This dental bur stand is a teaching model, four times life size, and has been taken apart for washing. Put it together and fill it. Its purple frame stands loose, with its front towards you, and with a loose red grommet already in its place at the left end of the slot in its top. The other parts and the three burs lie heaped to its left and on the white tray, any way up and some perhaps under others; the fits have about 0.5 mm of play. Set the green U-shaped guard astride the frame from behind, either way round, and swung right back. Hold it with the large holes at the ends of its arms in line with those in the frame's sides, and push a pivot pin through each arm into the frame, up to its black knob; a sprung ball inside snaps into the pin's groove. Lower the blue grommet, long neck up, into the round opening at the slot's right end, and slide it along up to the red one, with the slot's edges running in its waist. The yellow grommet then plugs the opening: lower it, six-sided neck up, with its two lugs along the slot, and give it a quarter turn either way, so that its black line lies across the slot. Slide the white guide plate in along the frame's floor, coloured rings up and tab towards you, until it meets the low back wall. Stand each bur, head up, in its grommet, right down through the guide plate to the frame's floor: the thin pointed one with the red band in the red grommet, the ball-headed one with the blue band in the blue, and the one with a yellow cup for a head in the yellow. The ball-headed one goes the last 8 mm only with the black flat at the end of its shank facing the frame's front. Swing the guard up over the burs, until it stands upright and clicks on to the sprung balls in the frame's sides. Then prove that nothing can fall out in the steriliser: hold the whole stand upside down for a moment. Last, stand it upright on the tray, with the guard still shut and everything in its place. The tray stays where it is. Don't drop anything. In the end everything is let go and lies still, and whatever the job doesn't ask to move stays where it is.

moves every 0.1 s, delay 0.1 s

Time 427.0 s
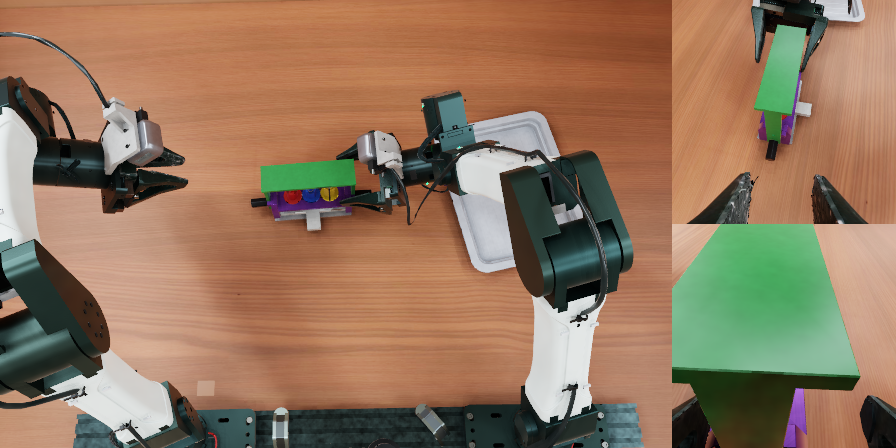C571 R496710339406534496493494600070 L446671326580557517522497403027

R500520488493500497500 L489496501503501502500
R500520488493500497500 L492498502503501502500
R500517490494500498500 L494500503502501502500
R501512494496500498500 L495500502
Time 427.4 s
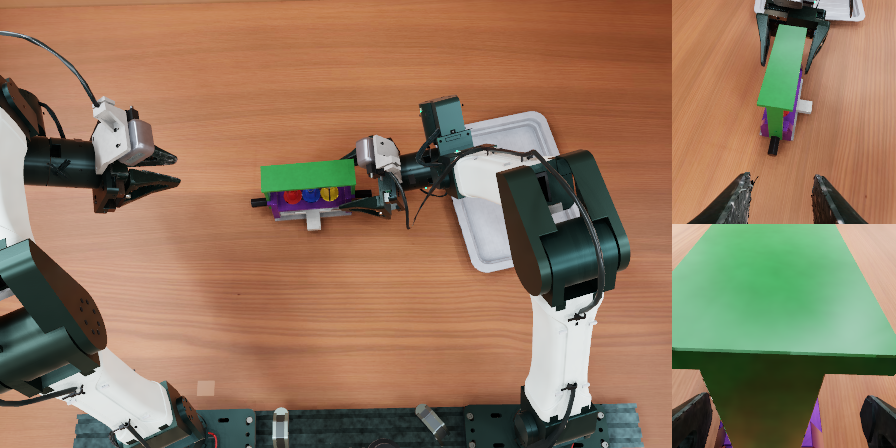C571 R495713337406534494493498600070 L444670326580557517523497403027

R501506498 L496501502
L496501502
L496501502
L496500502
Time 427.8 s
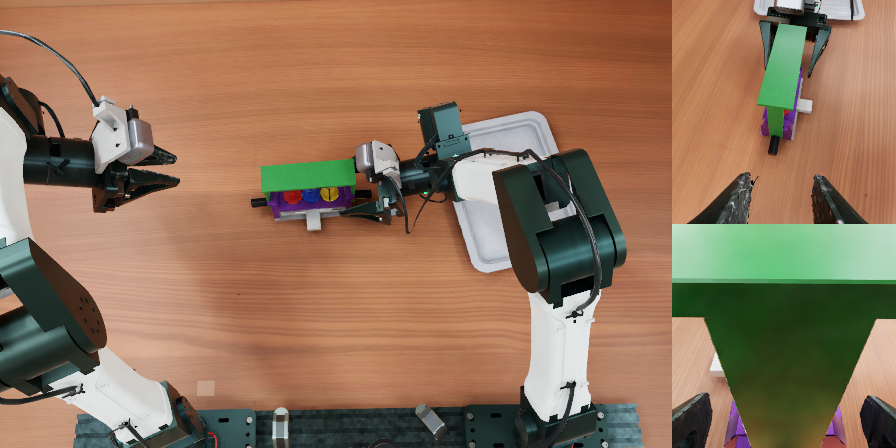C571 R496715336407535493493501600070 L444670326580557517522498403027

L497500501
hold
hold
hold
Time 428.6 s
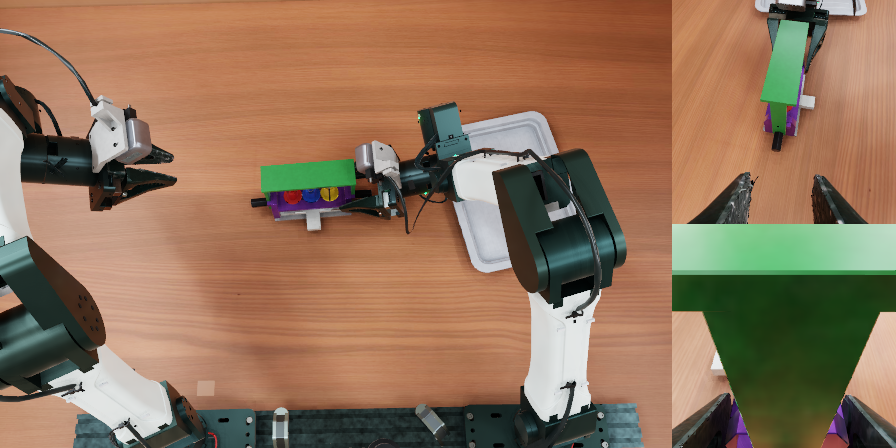C571 R496715336407536493493502600049 L443670326580558517522499402027

R500499501501500500460
R500499501501500500460
R500499501501500500460
hold
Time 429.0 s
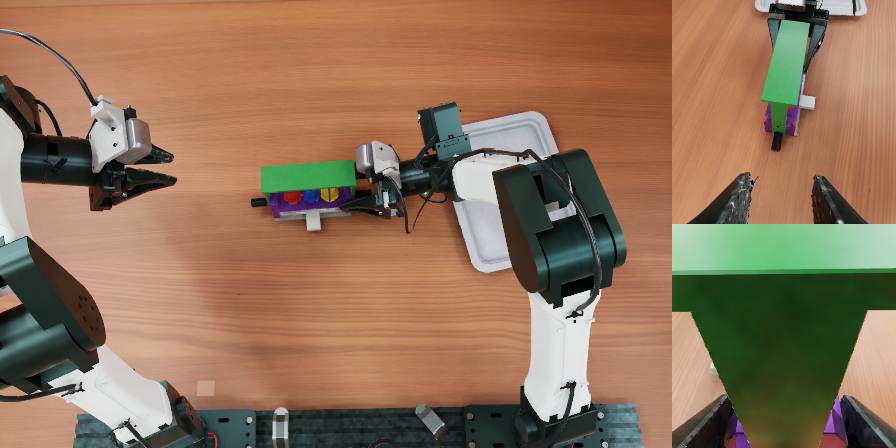C571 R496715336407536493493501600048 L443670326580558517522499402027

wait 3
R500486500
R500473500
R500459501
R498446503503500502490
R498435516513500506490
R498424527523499510490
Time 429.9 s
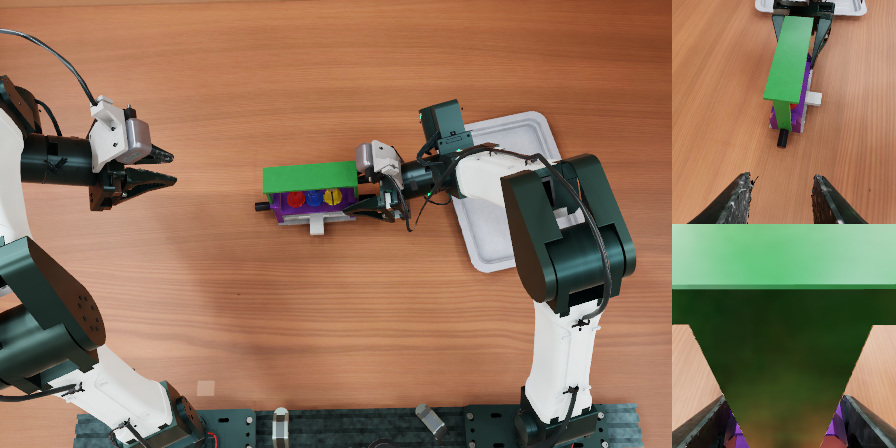C571 R497713334410542493496508600048 L443670326580558517522499402027

R498415540536497514490
R499410547546495517490
R504409549551494517490
R510409545552494515490
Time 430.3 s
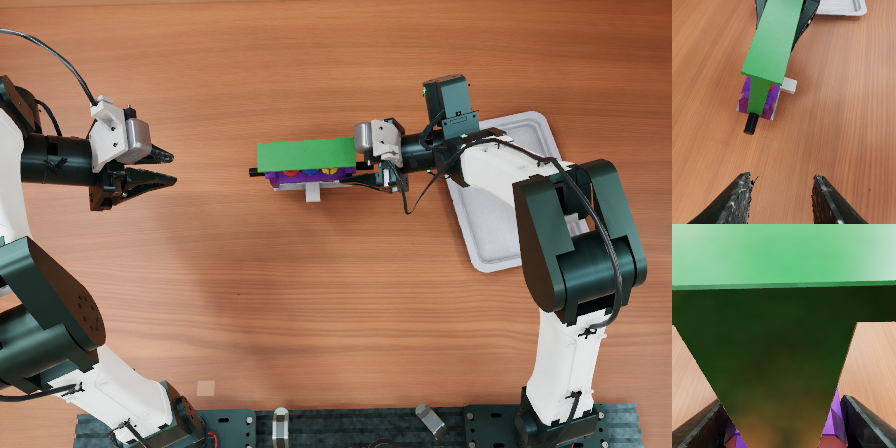C571 R496703346408539505496477597048 L443670326580558517522499402027

R511407539553494513490
R511405534554493512490
R513404528553493510490
R516403525553494508490
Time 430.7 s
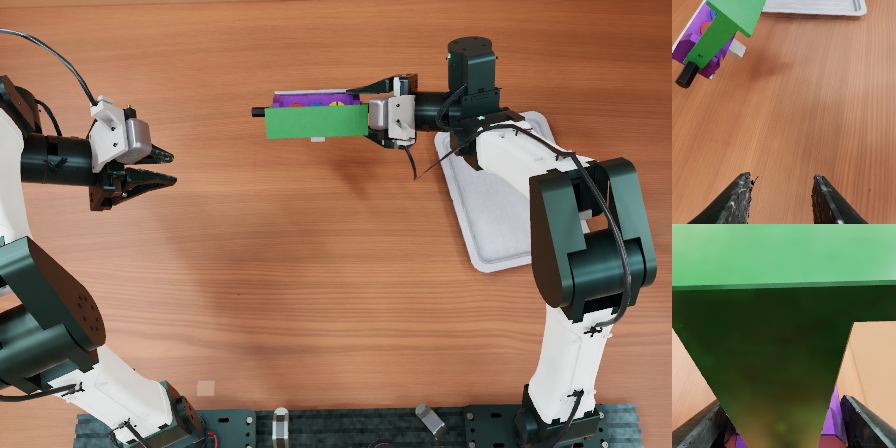C571 R499687361405525521499433574048 L443670326580558517522499402027

R519404520554495506490
R520405517554497504490
R521407512554498502490
R522408508554500501490
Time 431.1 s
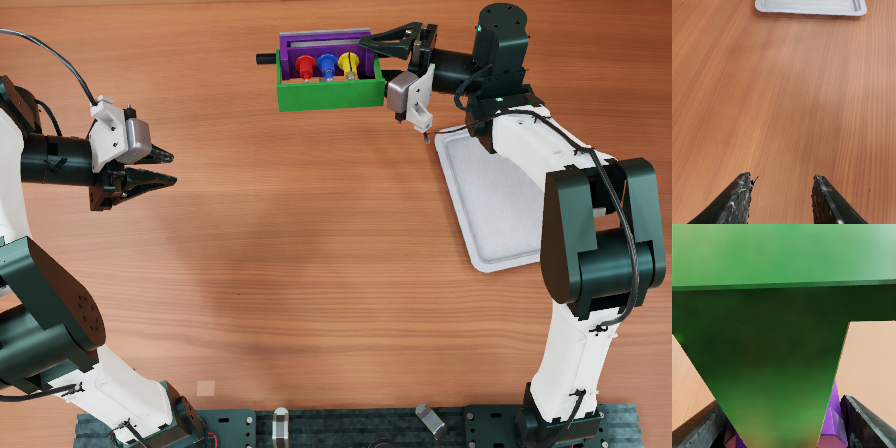C571 R504669370404508528501405532048 L443670326580558517522499402027

R524408504554501500490
R526409502554503499490
R527411498553504499490
R527413495553506499490
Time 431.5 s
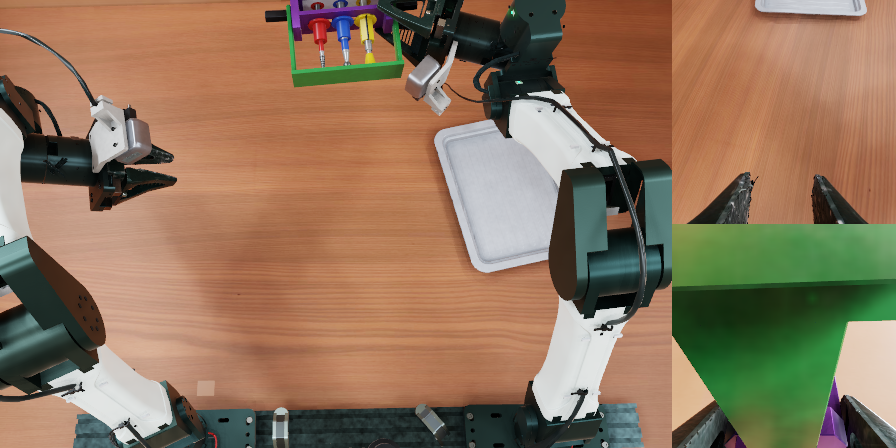C571 R509651374404493528501402481048 L443670326580558517522499402027

R527417491552508498490
R528420490552509498490
R528421486552511499490
R529419484553512500490
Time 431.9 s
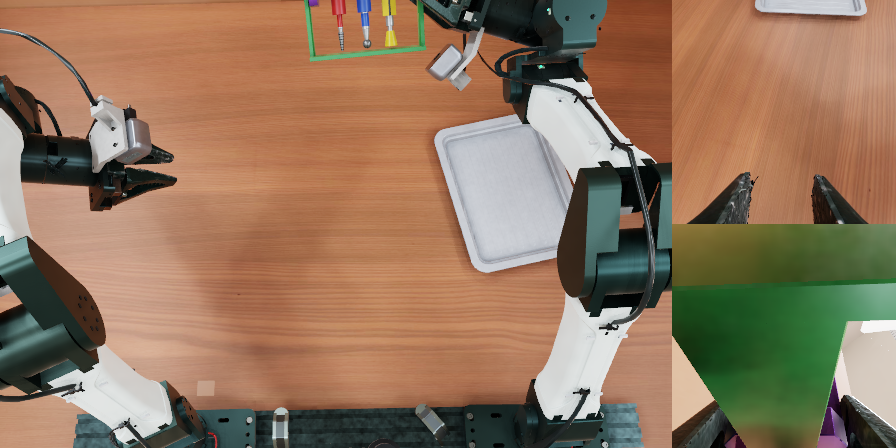C571 R515635372404483523498424435048 L443670326580558517522499402027

R529425482551513500490
R528427480551513501490
R526433480546513502490
R524437481542512503490
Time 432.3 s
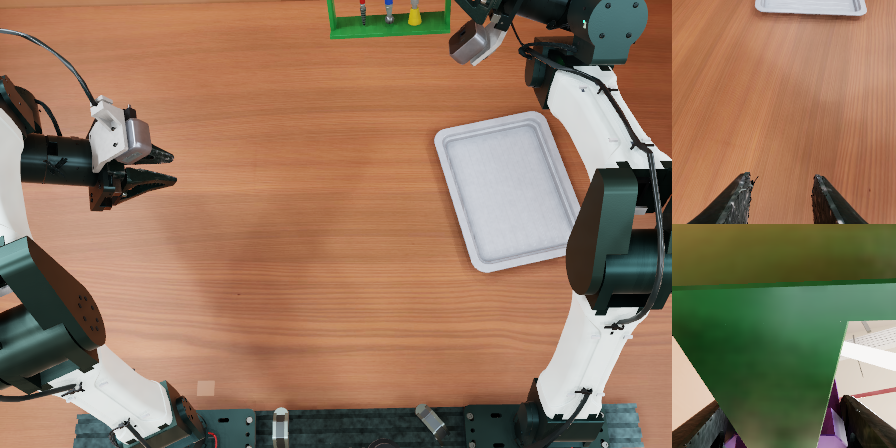C571 R522621367404476517492465407048 L443670326580558517522499402027

R521446485533511505490
R519450486527510507490
R516457491518508508490
R514460494513507509490
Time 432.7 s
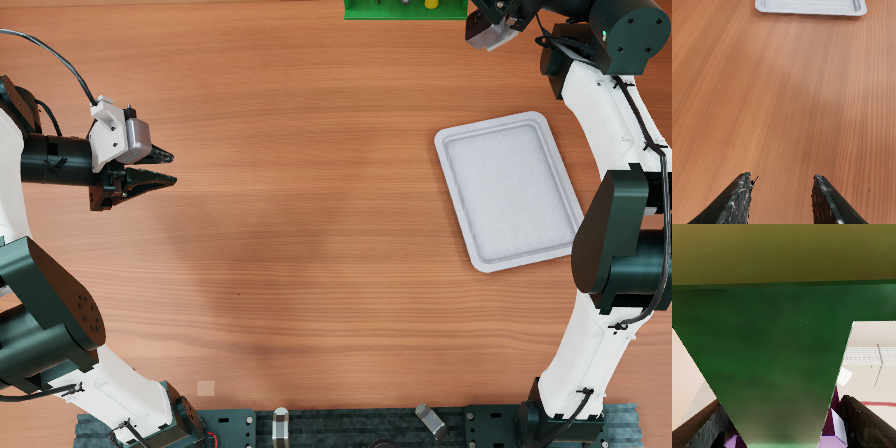C571 R525615363404476514487493401048 L443670326580558517522499402027

R512460495511507510490
R512460495510507510490
R513460495510507510490
R512460495509506511490
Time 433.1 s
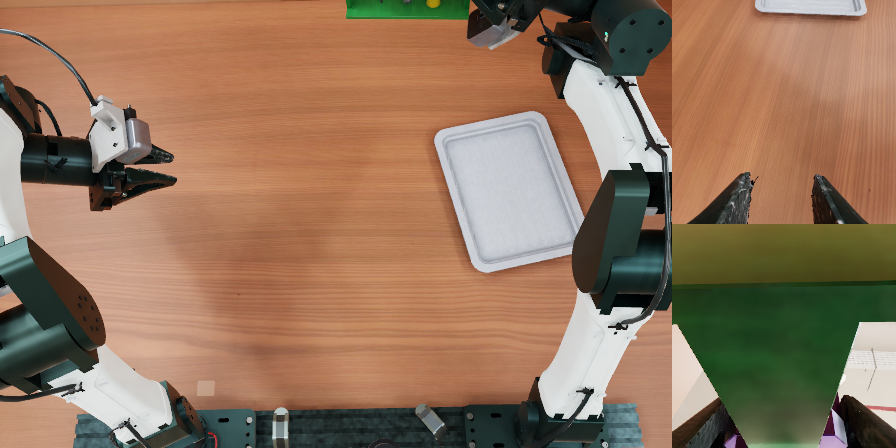C571 R525615363404476514487496401048 L443670326580558517522499402027

R512462495508506511490
R509467496506505510490
R507474497503504509490
R504478496503503507490
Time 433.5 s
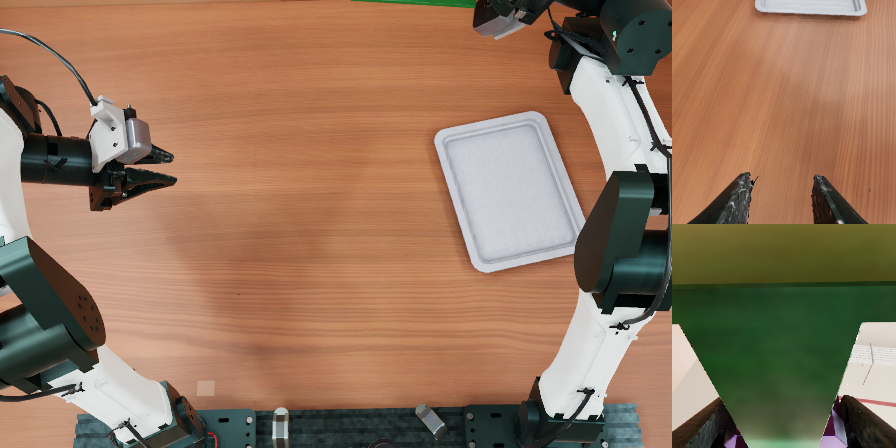C571 R527611363405471516483501401048 L443670326580558517522499402027

R502482495502502505490
R501487496501501503490
R500494498
hold
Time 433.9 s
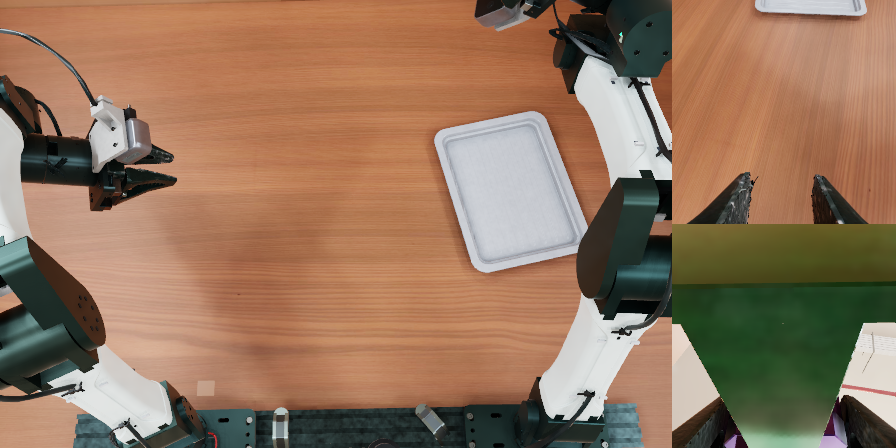C571 R528605362408466517481503402048 L443670326580558517522499402027

R499505503
R499505502
R499505502
R499505502
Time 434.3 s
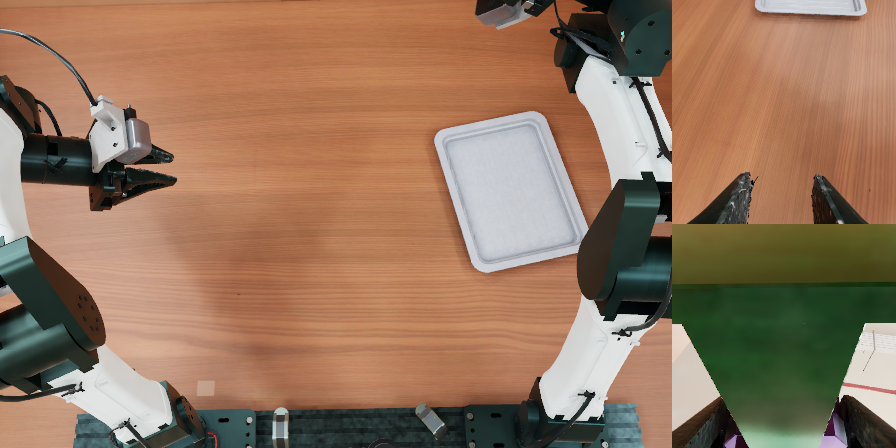C571 R528604362408466517481503402048 L443670326580558517522499402027

R499505502
R499505502
R499505502
R499505502
R499504502
R500504502
R500503502
R500503502
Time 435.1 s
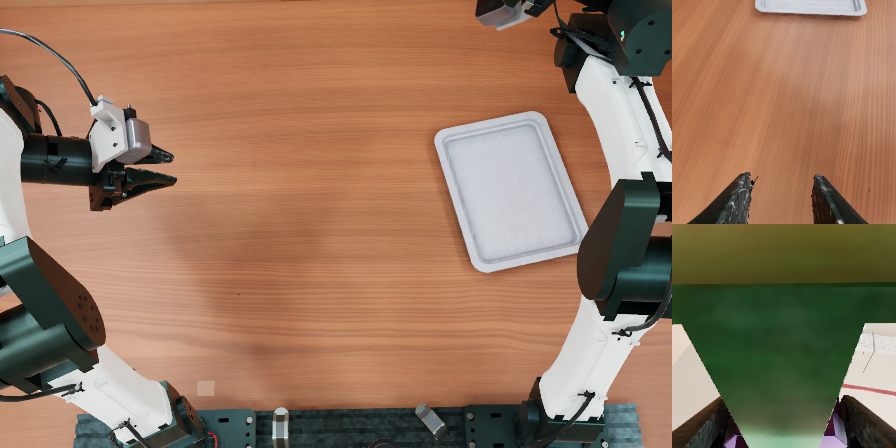C571 R528605362407466517481502402048 L443670326580558517522499402027

R500503502
R500503502
R507502504491500502490
R513502506482500505490
R522508510470501508490
R529513510463502511490
R531514506462502513490
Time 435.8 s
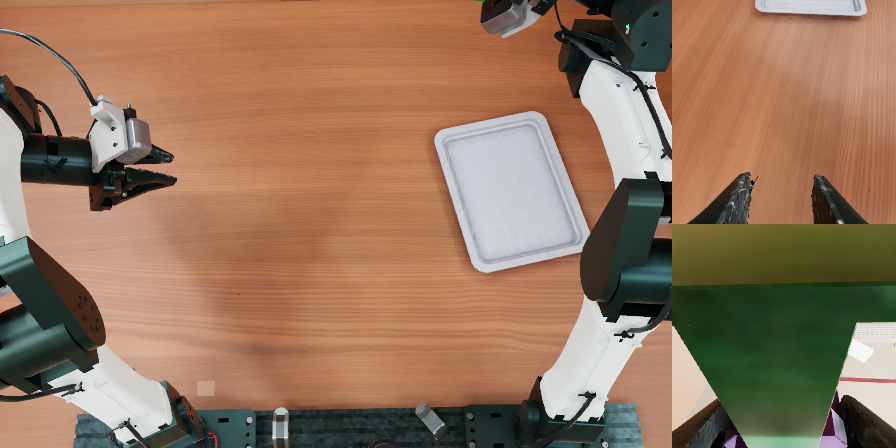C571 R532609366409468525481478404048 L443670326580558517522499402027

R530513502463502515490
R528515500462502516490
R528519499461502517490
R528524496462503517490
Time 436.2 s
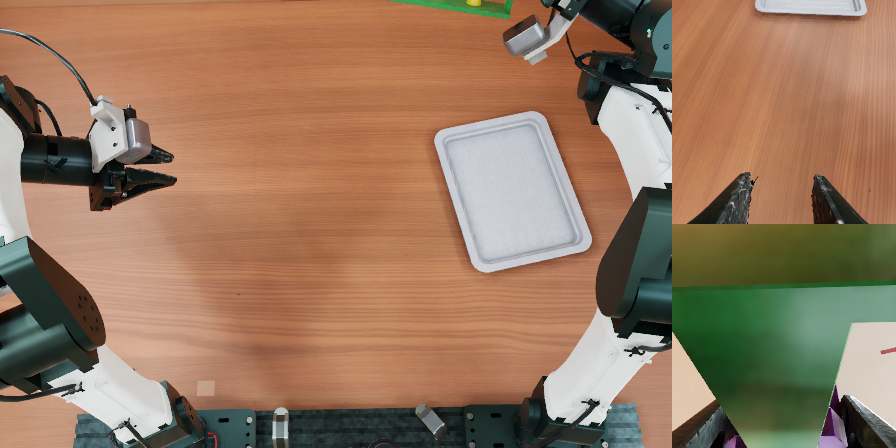C571 R542619371414471543484436425048 L443670326580558517522499402027

R527526494462503518490
R526528491463503519490
R524529488464502520490
R523532484464502521490
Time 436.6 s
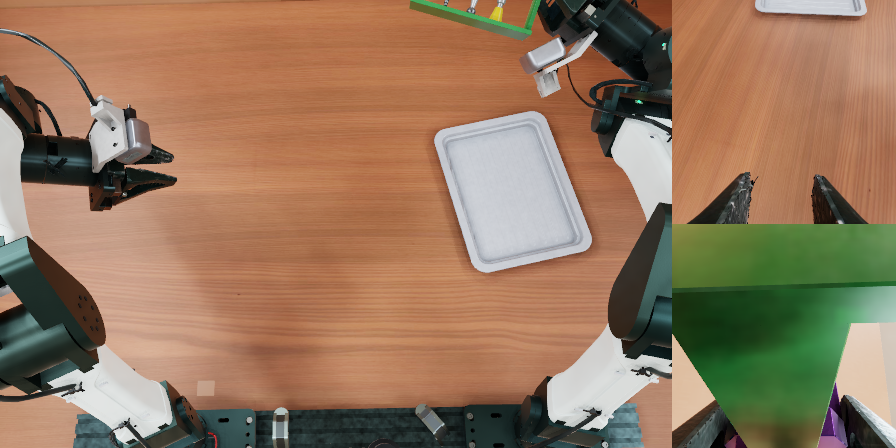C571 R552631373423478560496408461048 L443670326580558517522499402027

R521534482464502521490
R519536478465502522490
R517536475466502523490
R514538471467502524490
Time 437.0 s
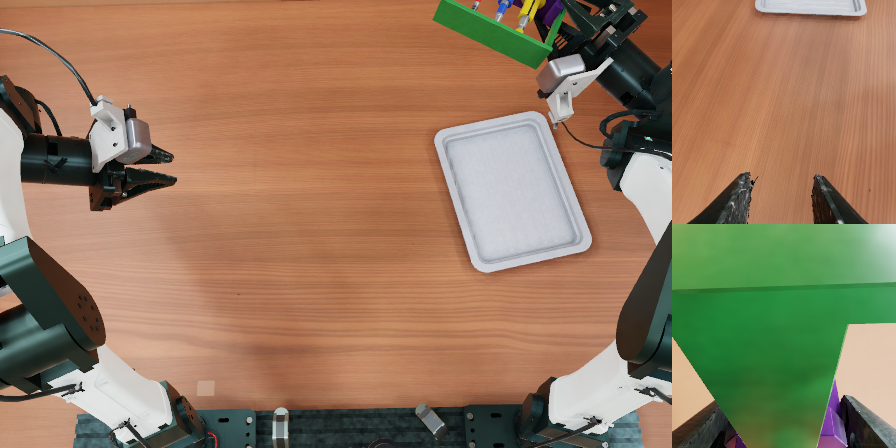C571 R561646371434490575517402502048 L443670326580558517522499402027

R512539469467501525490
R509539466468501526490
R506539463469501527490
R502539459470502528490
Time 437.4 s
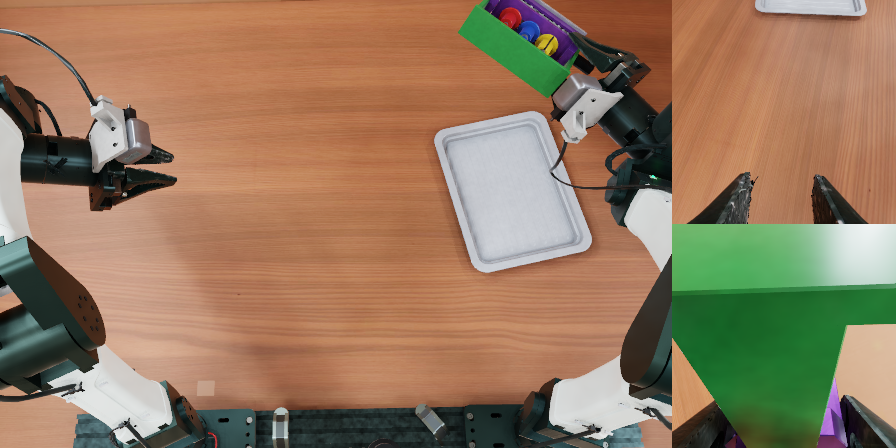C571 R570666363447507584548420537048 L443670326580558517522499402027

R500539457470502529490
R496539455471502530490
R493538454473503531490
R489535452475503531490
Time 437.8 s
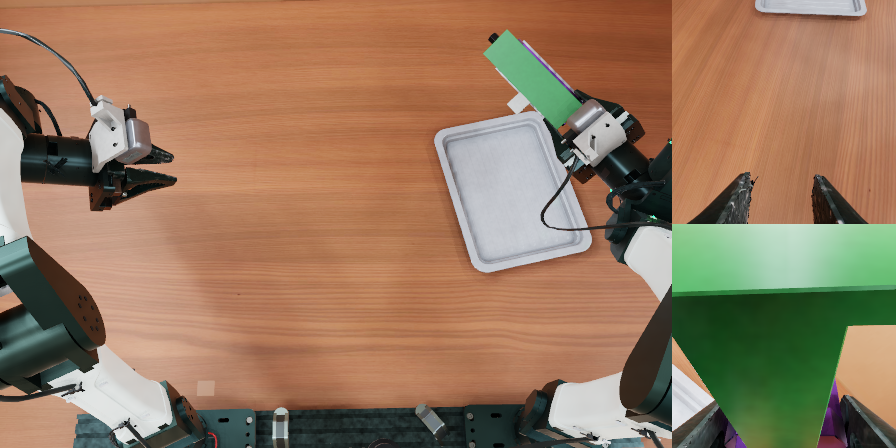C571 R575681353456524587571450550048 L443670326580558517522499402027

R486534451475503532490
R483528457481501528490
R481523464486499525490
R480520475493495520490
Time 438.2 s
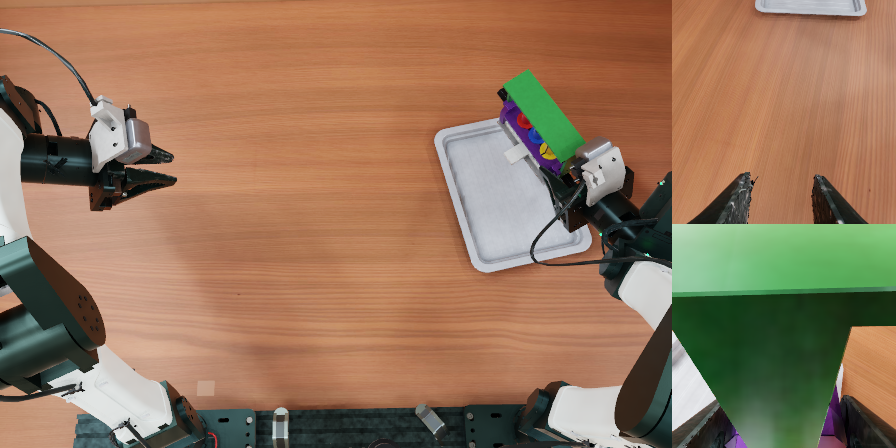C571 R577697340463539584588484546048 L443670326580558517522499402027

R479520481498493515490
R478519487501490512490
R477523486500488512490
R476515486500488511490
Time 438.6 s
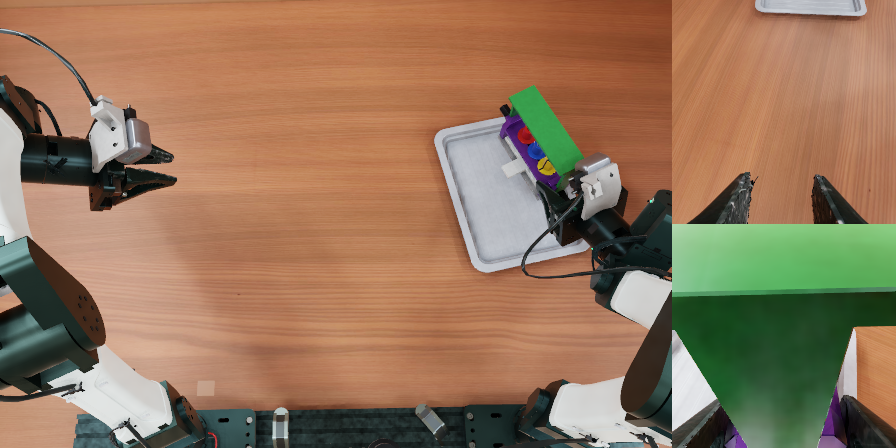C571 R577704338466541584591492541048 L443670326580558517522499402027

R476505487502488510490
R476497488504487510490
R476495489504487510490
R475497488502486510490
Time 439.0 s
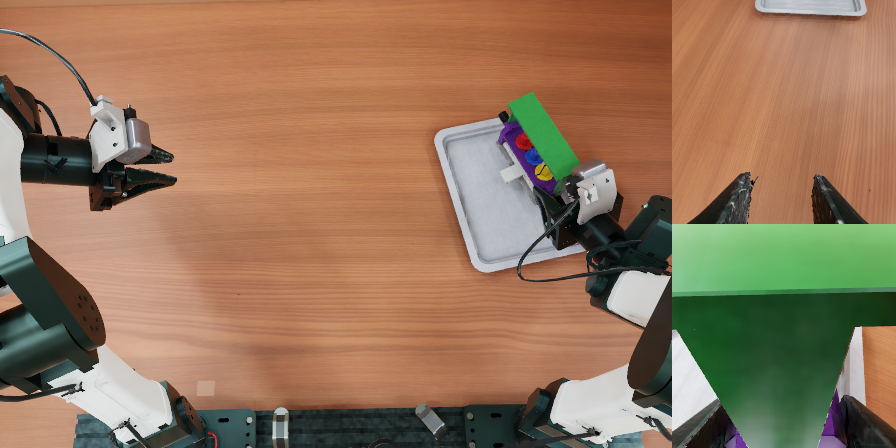C571 R578708338466541585591493540048 L443670326580558517522499402027

R475497488502486510490
R476496489503487509490
R477495490503487508490
R480493493503488507490
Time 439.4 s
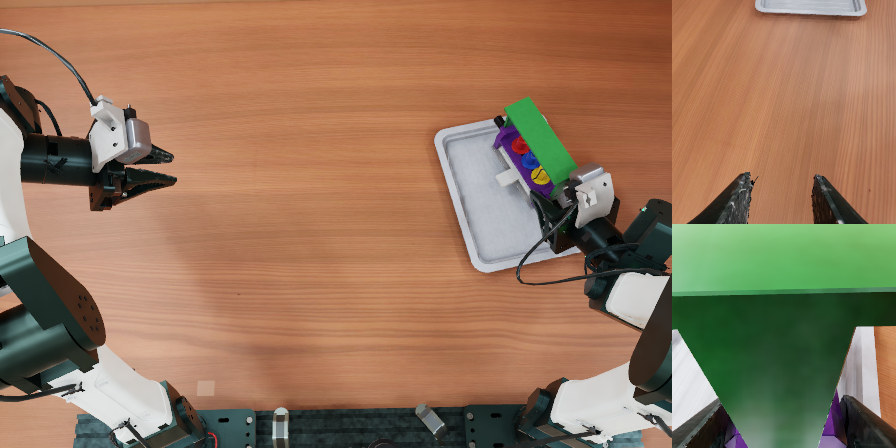C571 R576709336463541583591496542048 L443670326580558517522499402027

R484491496504490506490
R487492496503492505490
R489494497502493504490
R492495498502495503490
